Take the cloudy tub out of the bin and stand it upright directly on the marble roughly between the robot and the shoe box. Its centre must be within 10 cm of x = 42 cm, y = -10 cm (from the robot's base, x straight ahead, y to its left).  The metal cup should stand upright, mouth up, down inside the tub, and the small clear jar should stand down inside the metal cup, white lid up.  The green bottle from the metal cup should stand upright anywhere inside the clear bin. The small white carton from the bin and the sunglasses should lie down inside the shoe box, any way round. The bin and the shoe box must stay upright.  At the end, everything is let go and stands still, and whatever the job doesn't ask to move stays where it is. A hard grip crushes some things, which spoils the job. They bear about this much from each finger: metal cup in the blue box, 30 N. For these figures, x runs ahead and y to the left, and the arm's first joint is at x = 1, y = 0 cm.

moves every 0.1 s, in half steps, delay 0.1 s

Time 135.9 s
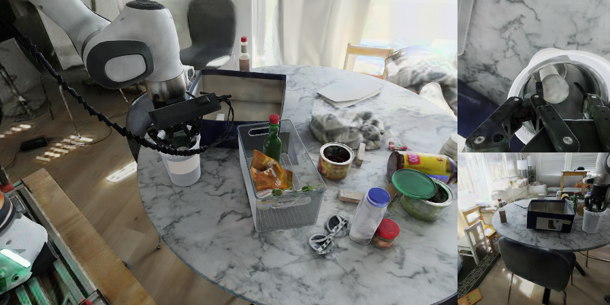C542 R462621379501600500411501455042e390475335

R499506501
R497506500
R497506500
R497504500
R496504499
R496504499
R496504499
R496504499
R496504499
R494504497
R494504497
R494504497
R494484497
R494464497
R494422497
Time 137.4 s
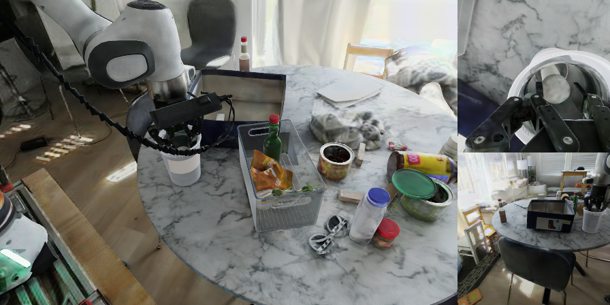C542 R463621380501600500411500455042e389475335

R497382497
R530366479504508498492
R556364459510518495492
R571398443514526496494
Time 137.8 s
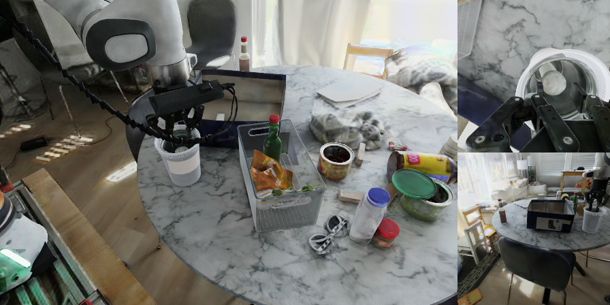C542 R465611378499600498410499457037e385474333

R576434437517528496500
R575462438515528498500
R553476459513518498500
R558482466513518498500
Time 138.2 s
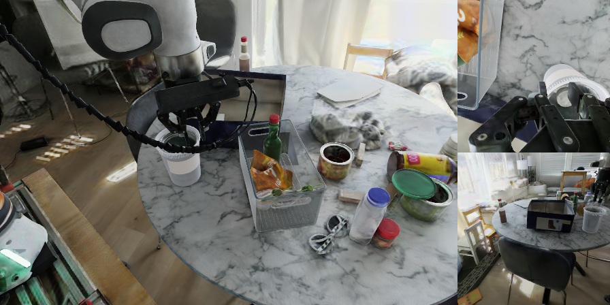C542 R476603368501600503404502472034e383473329

R566484468515522498500
R582482461517526496500
R568482467514518496500
R573482464514518496500
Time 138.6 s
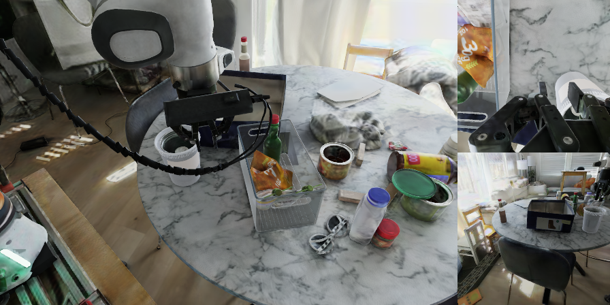C542 R483604362501600507401502484034e387474329

R576482464515522495500
R587480457517526494500
R571480467514518494500
R575480465514518496500
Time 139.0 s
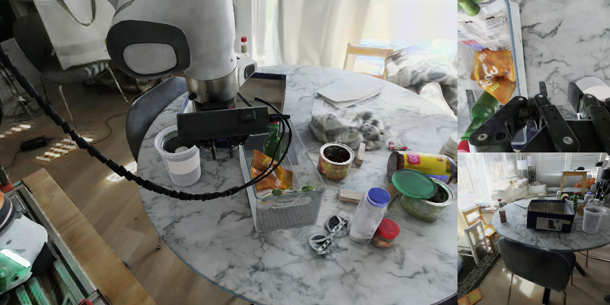C542 R492604355503599511400503497034e393475329

R579480464515520495500
R589480459517524496500
R571478467514518496500
R573478464515518498500
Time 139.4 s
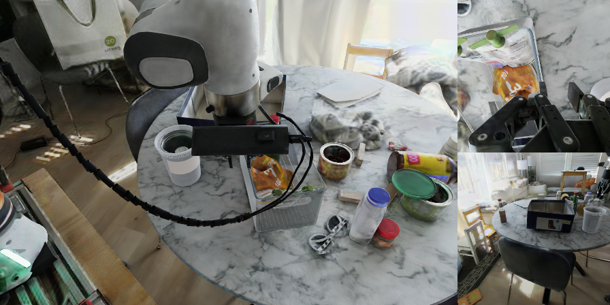C542 R502605349505599515401503510034e400477329

R576478464517520499500
R584476458517524499500
R568474467515516498500
R572474465517518499500
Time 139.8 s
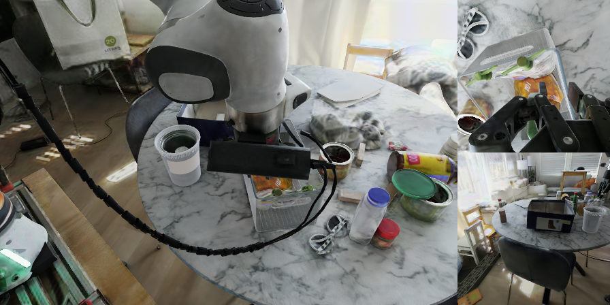C542 R511606342506598519403502523034e406480328

R575474465518520501500
R587472457518524501500
R571470467514518499500
R575472465516520501500
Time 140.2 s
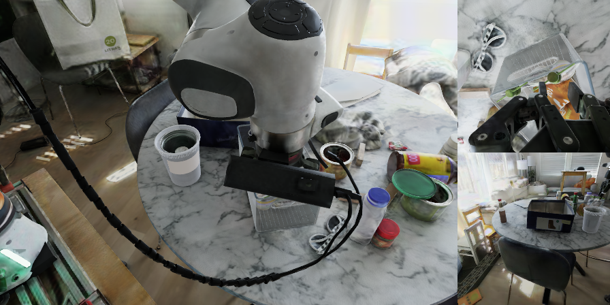C542 R520607335508597523406499533034e413483327

R579472466518524501500
R589470459520528502500
R573470467517520499500
R576476464516522501500
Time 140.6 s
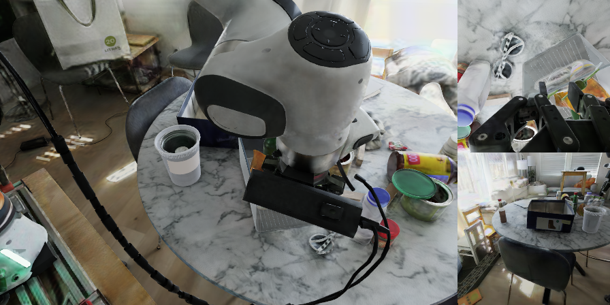C542 R529608329509596527410496544034e420488325

R580480465518524501500
R583480465520524502500
R579498466516520501500
R569514471514514499500
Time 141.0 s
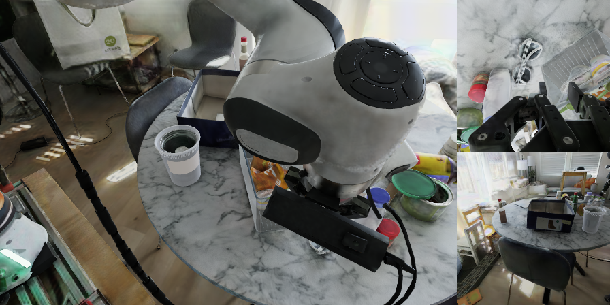C542 R538611322510594531417490555034e428494323

R554506485511508497500
R541510497510504495500
R533504503508500494500
R530500506508500494500
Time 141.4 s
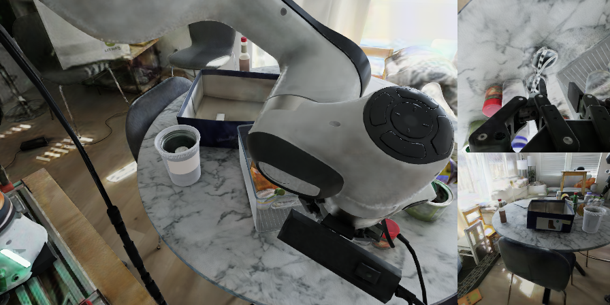C542 R542619319509594532420487558034e434500321

R529494504508500491500
R530488503507500490500
R530484503507498490500
R530480503505498488500
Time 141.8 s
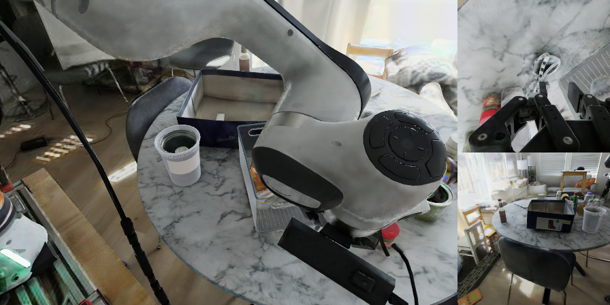C542 R542624319508594533420486559034e436503321

R530480503506498487500
R528480501506498487500
R527480500506498487500
R527476500507498490500
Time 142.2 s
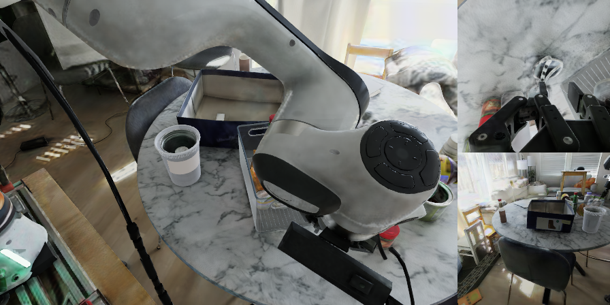C542 R542627320508594533420486559034e437504321

R527470500507498490500
R528464501506498487500
R528460501506498487500
R527458503506498487500
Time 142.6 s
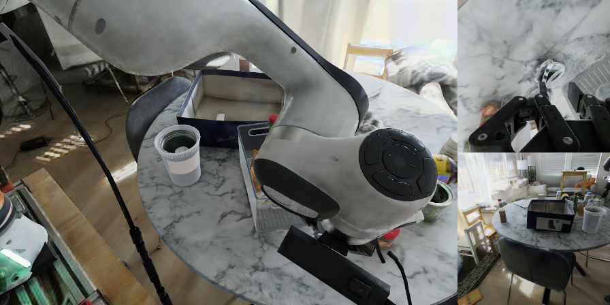C542 R542628319508594533420486559034e438505321

R520462502505498491500
R510470501503498494500
R500480503
R496490504
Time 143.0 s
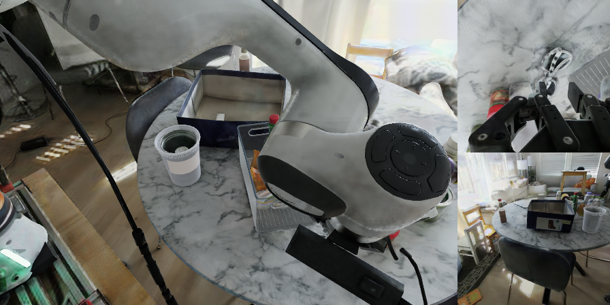C542 R546624319512593535419489558034e437505320

R490498505
R489502503
R489504501
R492502500
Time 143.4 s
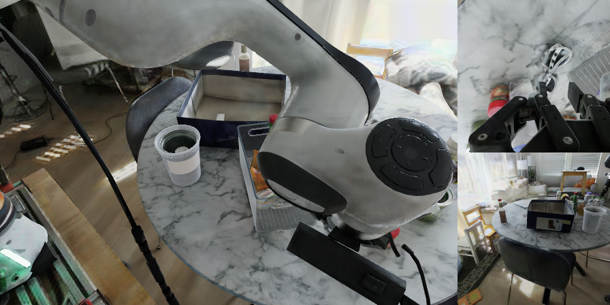C542 R546623320513593535419489558034e437504320

R494500500
R497498500
hold
hold
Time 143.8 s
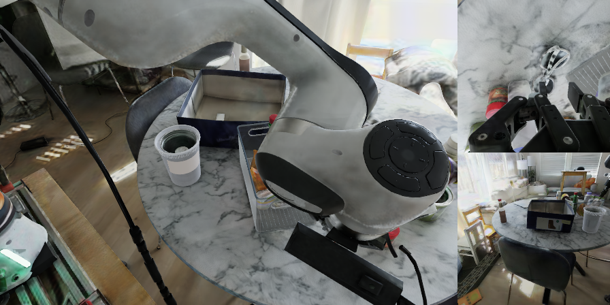C542 R546623320512593535419489558034e437504320

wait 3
R503518506
R509534514500502503500
R515552522
R523564526499502504500
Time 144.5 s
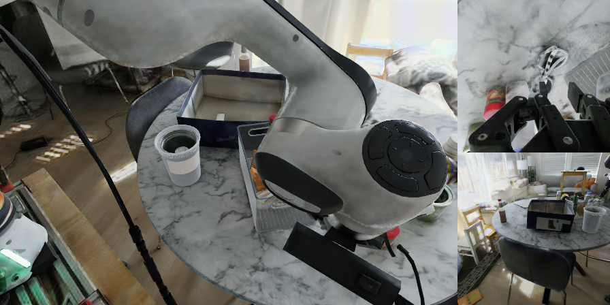C542 R545624321511593535419488557034e437504320

R527558521
R533554517
R536550514499506499500
R536538508497506497500
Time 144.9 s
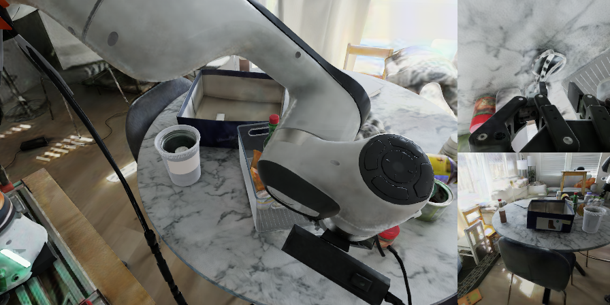C542 R544631324508593536418485556034e439507321

R534538507497506497500
R534536507497506497500
R533536508497506497500
R531530507497506497500
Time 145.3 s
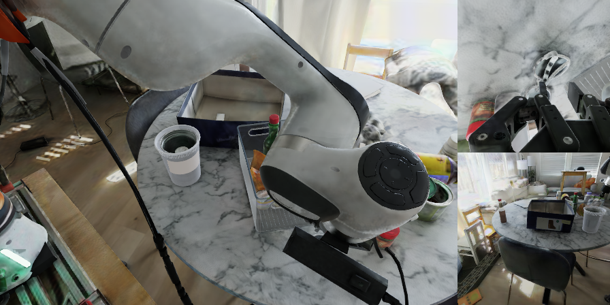C542 R545634325508593536418485556034e441510321

R531530507497506497500
R531532507497508497500
R531534507497508497500
R531534507497508497500
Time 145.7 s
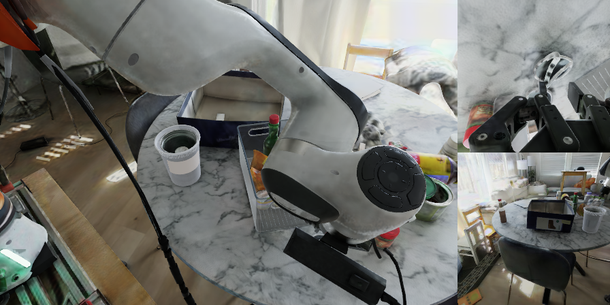C542 R545636326508593536418485556034e442511321

R530530506497506497500
R530524506497506497500
R530520503498506496466
R528516501498506496466
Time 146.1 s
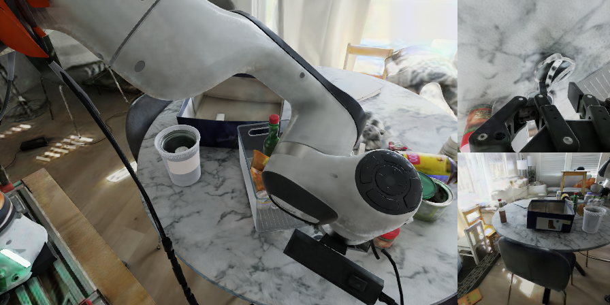C542 R545638327508593536418485556033e443512321

R528516501497506497468
R527516500497506497479
R523518502497506497489
R514520499
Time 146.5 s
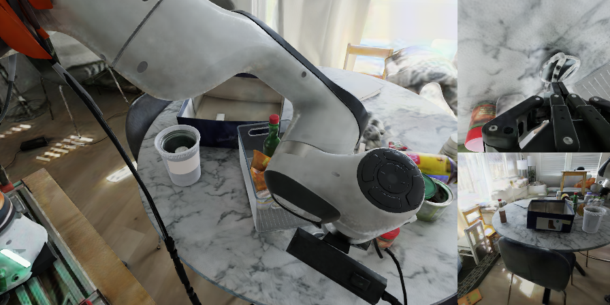C542 R548638327509593536419486557004e443513321

R508520500
R501520499
R499520499
R499520499
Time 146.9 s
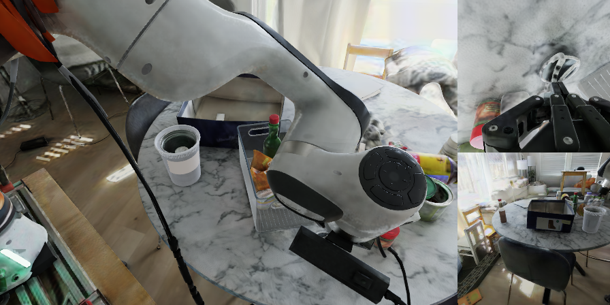C542 R549638327511593536420487558004e443514321

R497520497
R497520497
R497520497
R497520497
R497520497
R497520497
R497520497
R497520497
R496520499
R496520499
R496520499
R496520499
R496520499
R496520499
R496520499
R488520489
R481520480
R473520470
R466520461
R458520451
R451520444
R445520442
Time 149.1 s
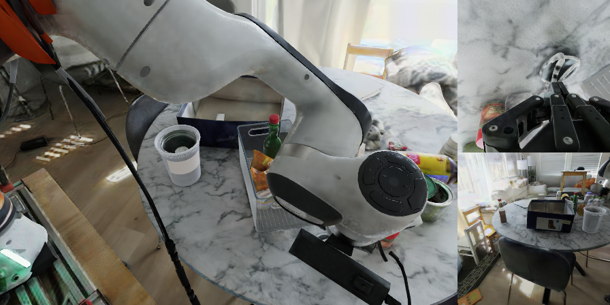C542 R550638325512593536421487560004e443514321

R440520441497494503496
R439520442497494503496
R441520443497494503496
R439520445497494503496
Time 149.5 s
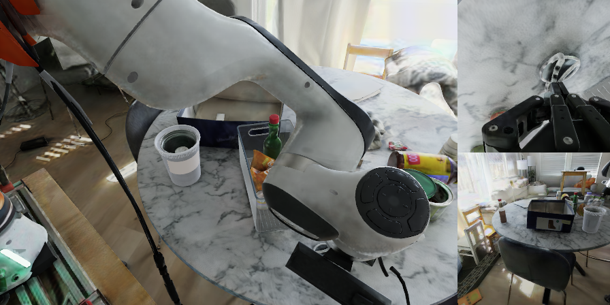C542 R548638319513593536421488560004e442513318

R439520445497494503496
R444520457496494504521
R449520467497494506521
R454520477497494506520
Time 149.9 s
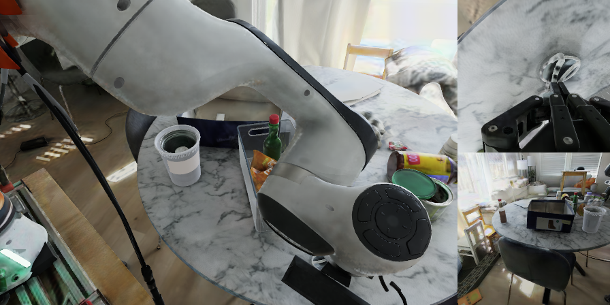C542 R546638314513593536421488560010e442512316

R457518485497494506511
R461512489497494503500
R463512491497494503500
R463512491497494503500
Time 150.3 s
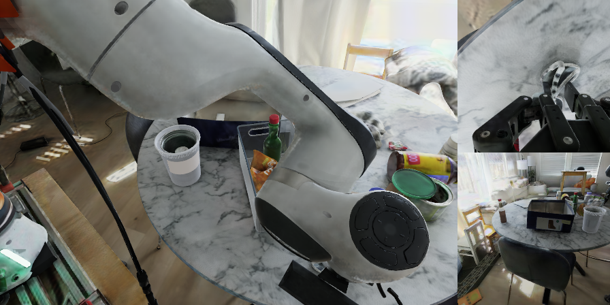C542 R544639313512593536421487560025e442511316

R464512492497494503500
R466512490499494504500
R467512492499494504500
R467512492499494504500
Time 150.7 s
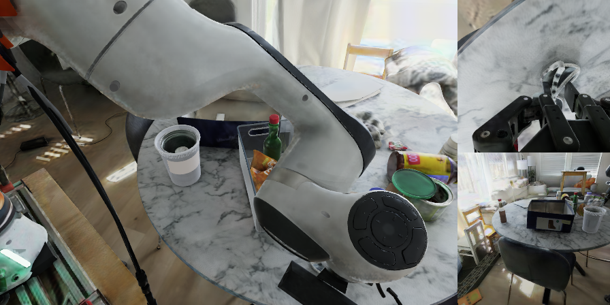C542 R544639312512593535421488560025e441511316

R466496490499496504500
R464480489499496504500
R464462489496496504525
R467444492496496504525
R477440498488496508522
R483438506478500510512
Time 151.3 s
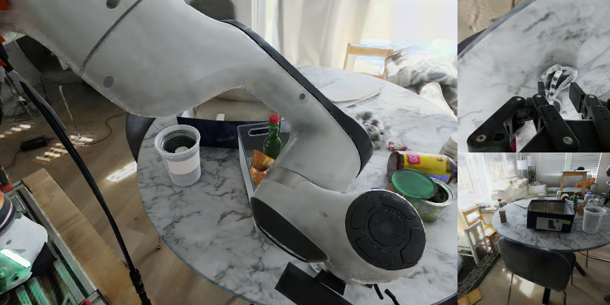C542 R542637311512593534420488559042e441510316

R489444515469502513500
R491452522467504516500
R492460517471504514500
R496464510474506511500
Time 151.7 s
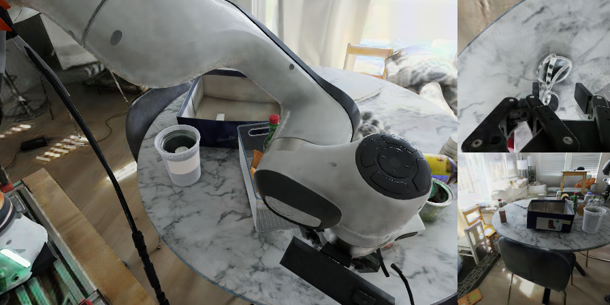C542 R543633313507598521421493561050e439507322

R499466501474506511500
R500468497475506510500
R500468497476506511500
R501472499478506510500
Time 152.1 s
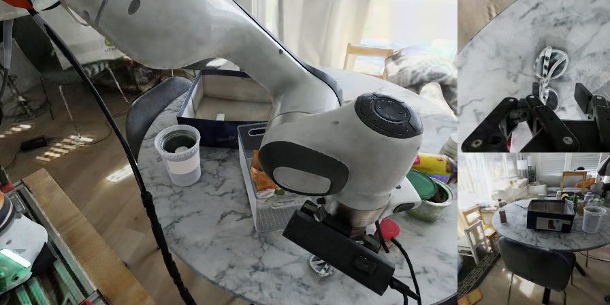C542 R543631315504600508422498563050e439507328

R501476496485504508500
R501482493490504508500
R498484490495502506500
R496484486496502504500
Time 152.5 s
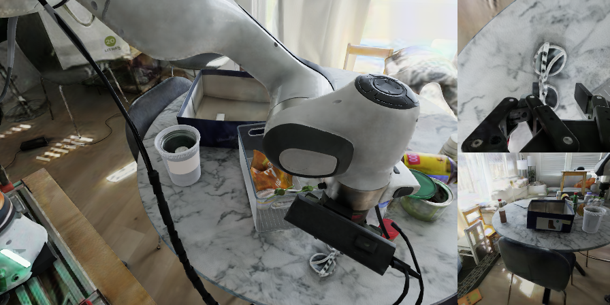C542 R544630317502600501423501563050e439508332

R497484489496502504500
R498482490496502504500
R497484494
R499488499
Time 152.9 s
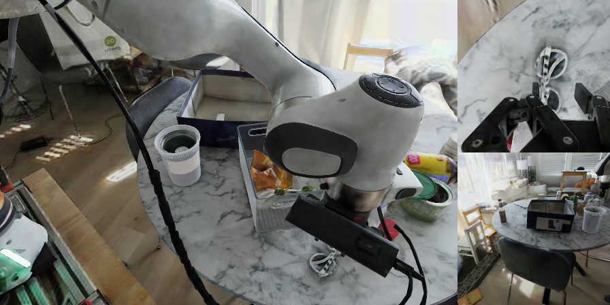C542 R544629315501600500423501564050e439508332

R497492500
R496496502
R497498500
hold
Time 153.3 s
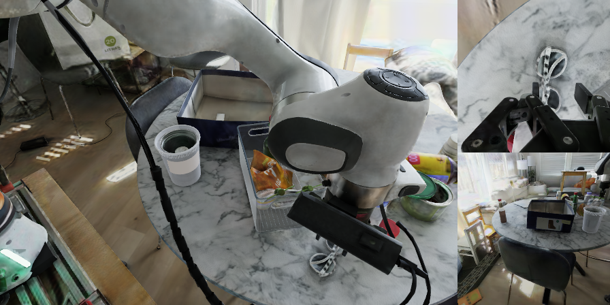C542 R544628315500600499423500564050e439508332

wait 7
R506512503501506501500
R516526506501510501500
R522540509501512499500
R527552509501510499500
R527550509501508499500
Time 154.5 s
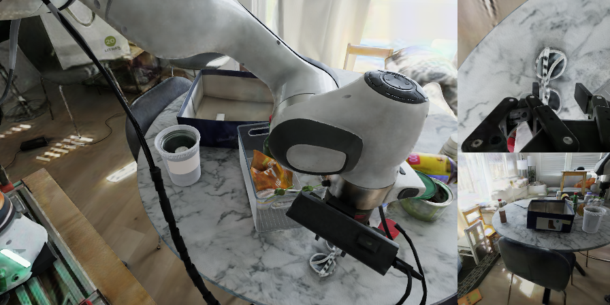C542 R544629315499600499426500567050e440509332

R527550509503506497500
R527546509
R526542507504502496500
R526534507503502494500
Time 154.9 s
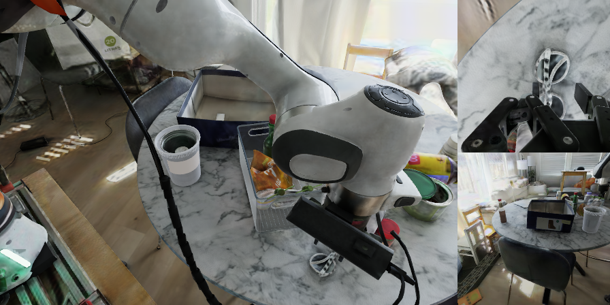C542 R544635315497600498427499569050e442512333

R526534507504502493500
R524534506504502493500
R524536506505502494500
R524536506505502494500
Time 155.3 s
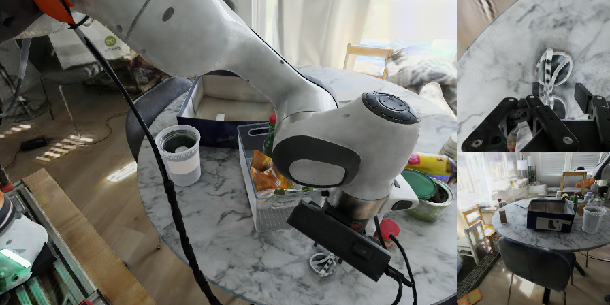C542 R544637315497600498427500568050e443514333

R524534506505502494500
R524528506505502494500
R524522506505502494500
R524518506505504494460
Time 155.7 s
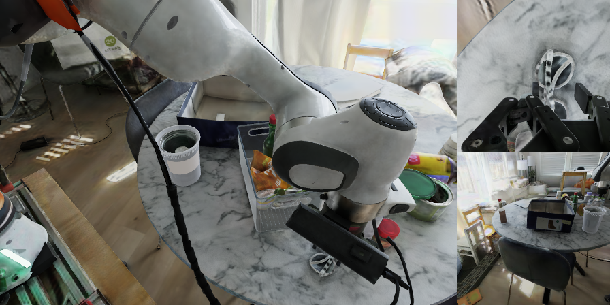C542 R544639315497600497427500568050e443515333

R524516506505504494460
R523518505505502494460
R520518502504502496463
R513514501503500497473
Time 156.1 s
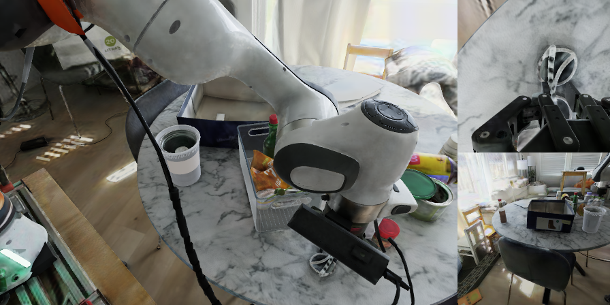C542 R546640316498600499428500569022e444516333

R508508500501500499484
R501508501501498499493
R499508501500498500493
R497506500500498500493
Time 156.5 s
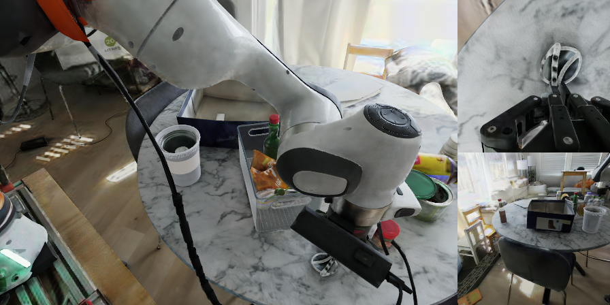C542 R547641316500600500428500570008e445517332

R497506500
R497506500
R497506500
R496506502
R496506502
R496506502
R496506502
R496506502
R496506502
R496506502
R496506502
R496506502
R496506502
R496506502
R496506502
R496506502
R496506502
R490492493
R485478484
R481456480
R476434476
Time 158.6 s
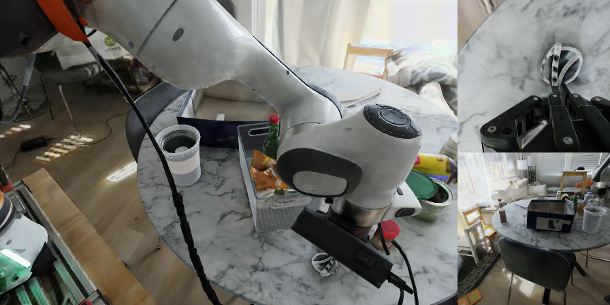C542 R548641316500600500428500569007e444517332

R478400480
R475368488
R470348494
R464338495
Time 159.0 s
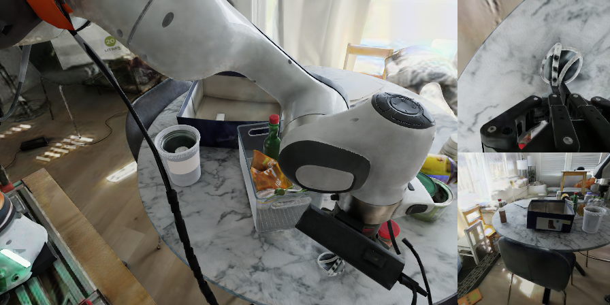C542 R549633313502600501428501570007e443513330

R462340495497500506493
R459346495497500506493
R457350496496502507493
R457354496496502507493
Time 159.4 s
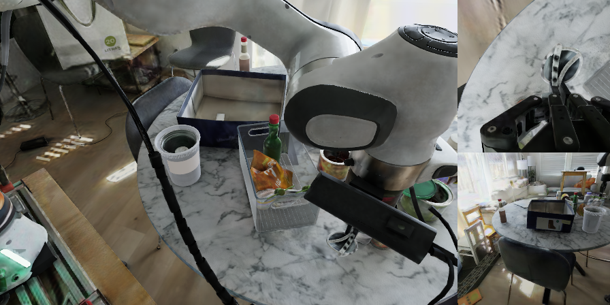C542 R550613314503600502427501568007e437505329

R455362516496504507493
R454368536495504506493
R449398562493506507493
R446426578493506507493
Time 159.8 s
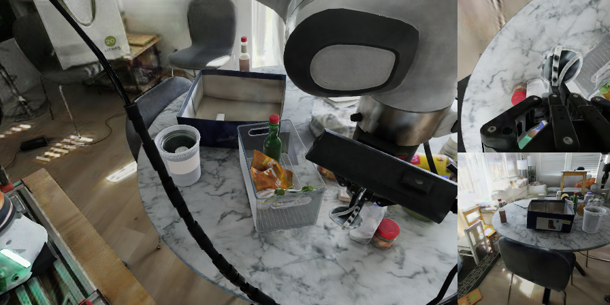C542 R548596317503600503426500568007e431498329

R440450584493506507493
R445468558493504507493
R442474555495504506493
R440474557495506506493
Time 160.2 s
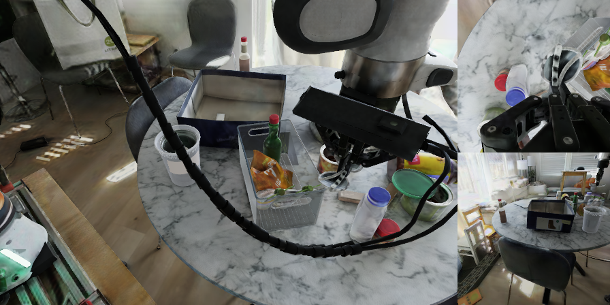C542 R546592331502600502426500567007e428495333

R438472568494506503493
R445470555494506503493
R445470561494504503493
R446472562494506500493
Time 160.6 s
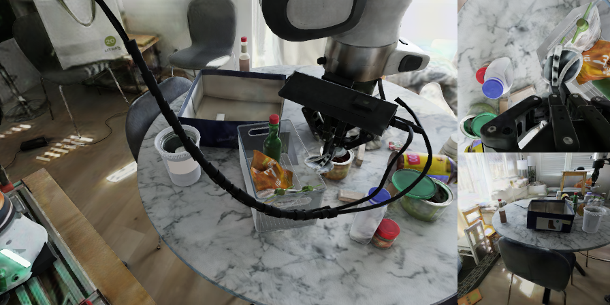C542 R542592342500600502426499568007e426494336

R445472569494506500493
R450474552494504500493
R450472555494504500493
R450472558494506500493
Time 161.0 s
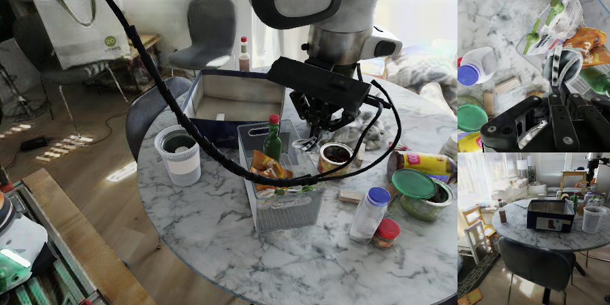C542 R538592354500600502426498568007e423492339

R448474566494506500493
R453474552494504500493
R453474555494504500493
R453474558493504499493
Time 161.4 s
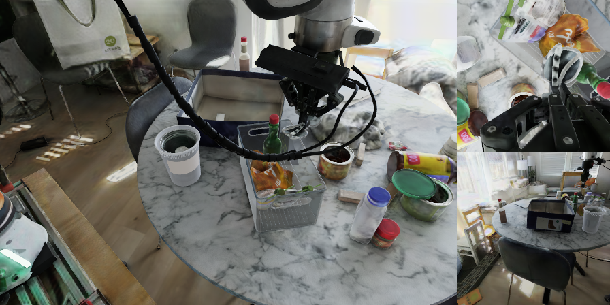C542 R535592366499600502426498568007e422492342

R452474565493506499493
R456474549493506499493
R456472552493506499493
R457472553494504497493
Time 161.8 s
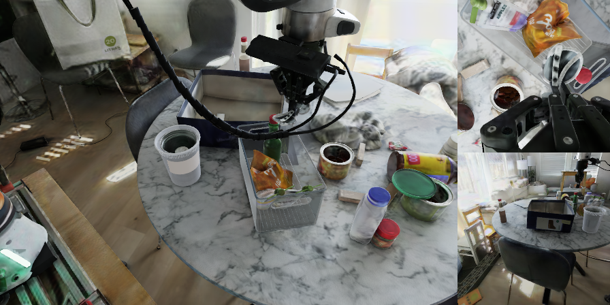C542 R531592377499600502427498568007e421492345

R456472563494504497493
R461472549494504497493
R461472551493504499493
R463472556493506499493
